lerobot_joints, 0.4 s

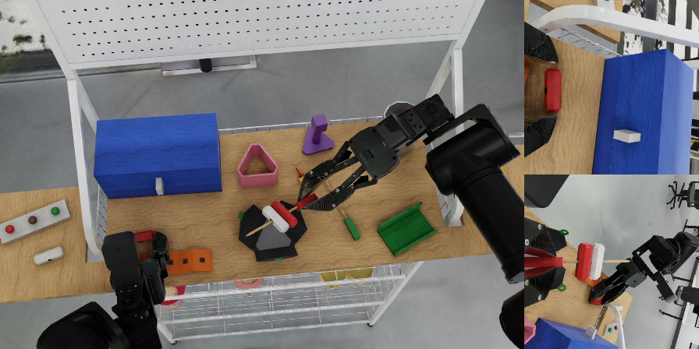R joints -58 -24 54 -46 -28 -22 94, 503 -54 236, -33 82 -47, 87 46 19, 11. L joints -25 61 -57 -119 84 10 59, 510 253 112, 79 10 -61, 13 -99 0, 57. Camera 146 60 1100, 43 -5 -90, -11 -99 0
{"right_j1.pos": -58.4, "right_j2.pos": -24.3, "right_j3.pos": 53.7, "right_j4.pos": -45.7, "right_j5.pos": -27.7, "right_j6.pos": -21.6, "right_j7.pos": 93.9, "right_grip.pos": 12, "left_j1.pos": -25.5, "left_j2.pos": 61.1, "left_j3.pos": -57.5, "left_j4.pos": -118.9, "left_j5.pos": 84.2, "left_j6.pos": 9.7, "left_j7.pos": 59.5, "left_grip.pos": 60}

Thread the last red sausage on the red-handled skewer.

{"right_j1.pos": -58.4, "right_j2.pos": -24.3, "right_j3.pos": 53.7, "right_j4.pos": -45.7, "right_j5.pos": -27.7, "right_j6.pos": -21.6, "right_j7.pos": 93.9, "right_grip.pos": 0, "left_j1.pos": -25.6, "left_j2.pos": 61.2, "left_j3.pos": -57.5, "left_j4.pos": -118.9, "left_j5.pos": 84.5, "left_j6.pos": 10.1, "left_j7.pos": 59.2, "left_grip.pos": 41}
